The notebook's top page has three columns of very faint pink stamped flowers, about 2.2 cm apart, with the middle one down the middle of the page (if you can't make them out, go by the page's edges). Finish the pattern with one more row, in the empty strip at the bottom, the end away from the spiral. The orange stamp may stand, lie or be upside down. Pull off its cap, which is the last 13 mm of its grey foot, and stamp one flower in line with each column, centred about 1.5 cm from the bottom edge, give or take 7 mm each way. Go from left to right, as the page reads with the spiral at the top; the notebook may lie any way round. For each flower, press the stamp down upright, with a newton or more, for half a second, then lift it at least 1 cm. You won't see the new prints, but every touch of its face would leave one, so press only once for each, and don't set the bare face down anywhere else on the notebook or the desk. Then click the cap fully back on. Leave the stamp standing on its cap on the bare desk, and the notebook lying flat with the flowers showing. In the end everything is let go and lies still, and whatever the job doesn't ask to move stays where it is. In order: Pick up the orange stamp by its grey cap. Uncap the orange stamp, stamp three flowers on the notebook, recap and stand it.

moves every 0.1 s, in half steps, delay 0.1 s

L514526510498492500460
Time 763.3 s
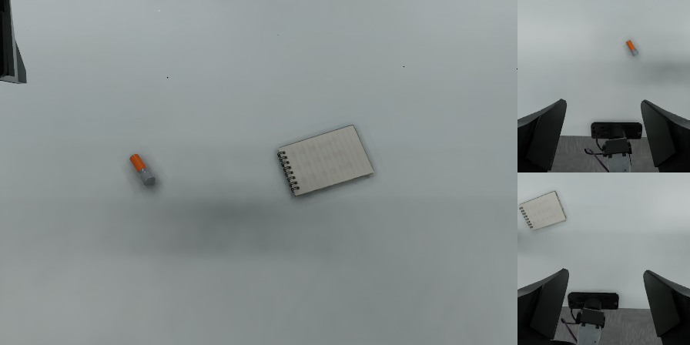C566 R574599319500588547600501500087 L437598319499587549600502498087

L526550519494482499460
L535564524494476499475
L535558524500470502500
L533558524505464503500
L535558522507462505500
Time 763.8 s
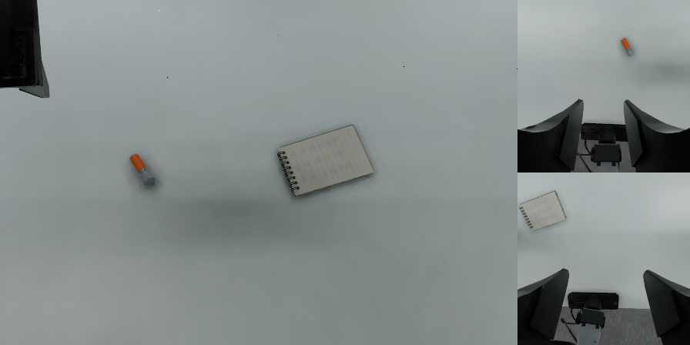C566 R574599319500588547600501500087 L443610322497591541600501505047

L536554519513462504500
L536552516515460505500
L535550514517460505500
L534552510520460506500
L534554508523460506500
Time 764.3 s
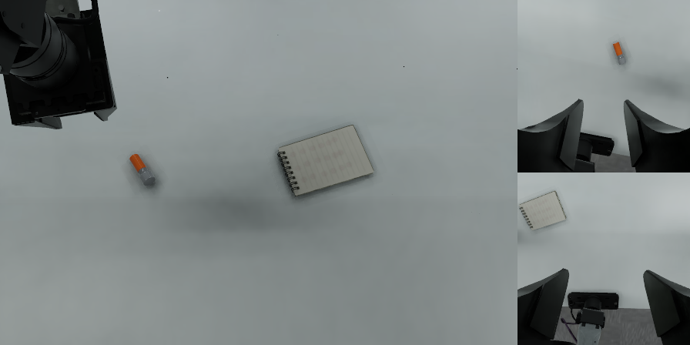C566 R574599319500588547600501500087 L452626323487592538598505521047

L531554504523462506500
L529552503527462505500
L527552501529462505500
L526554499531462504500
L522556500533466502500
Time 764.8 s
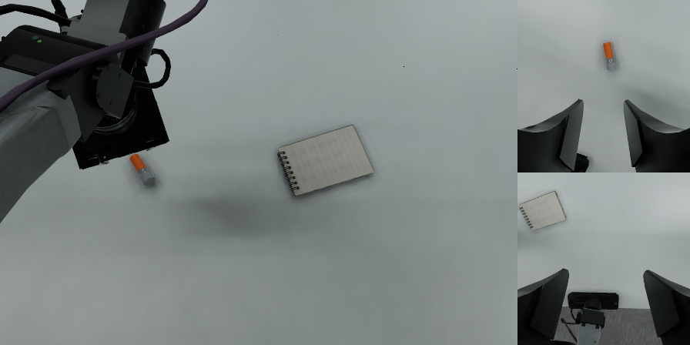C566 R574599319500588547600501500087 L461643320476588540593508537047

L515552503533468502500
L509544506531472500500
L508528511531476500500
L503522516524482499500
L497520515518486501500
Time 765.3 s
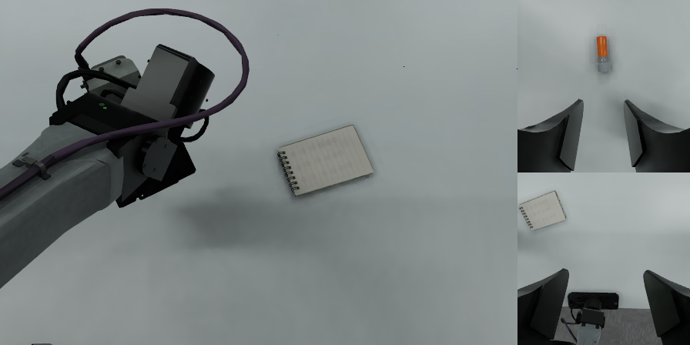C566 R574599319500588547600501500087 L464656318469583546587505549047

L491516516515490501500
L490518512511492502500
L489518508507492503500
L489518506505494503500
L489520504503494504500
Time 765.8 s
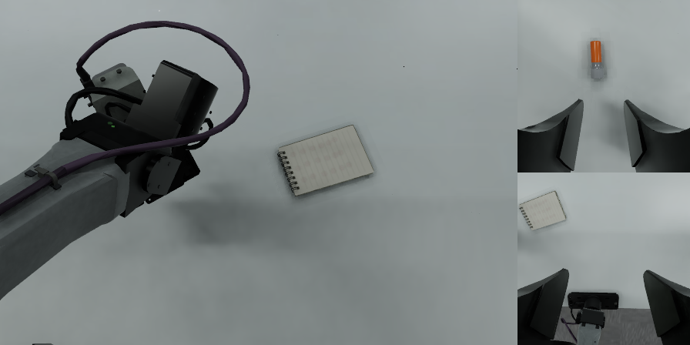C566 R574599319500588547600501500087 L465659320470581551586500551047

L488522502501494506500
L488518500501494506500
L486512501501494506500
L485506499501494506500
L485504499501494506500
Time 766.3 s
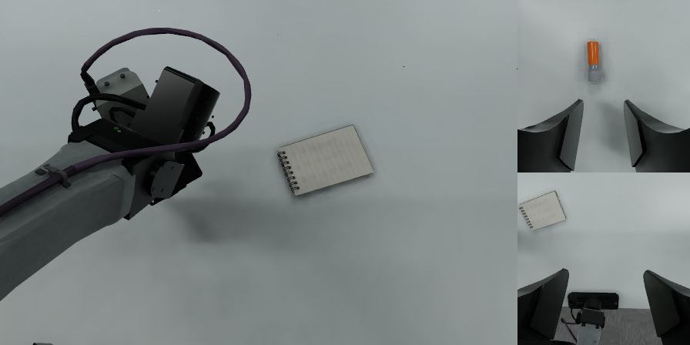C566 R574599319500588547600501500087 L465662321470580551586499551047

L485506497501494506500
L485506497501494506500
L487504496499496504500
L491502498
L494500499
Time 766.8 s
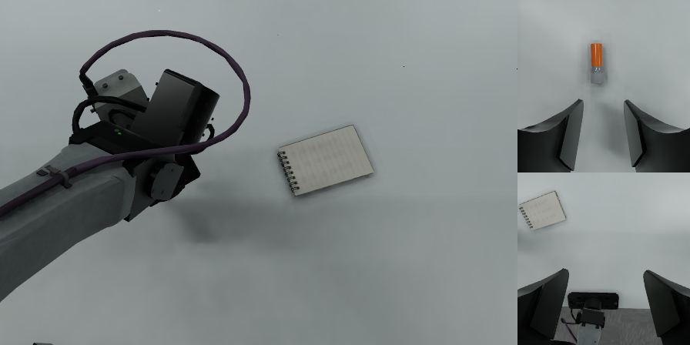C566 R574599319500588547600501500087 L464663321468579551585500553047

hold
hold
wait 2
L493514503500496500500
L485524509500494502500
L486528511502494502500
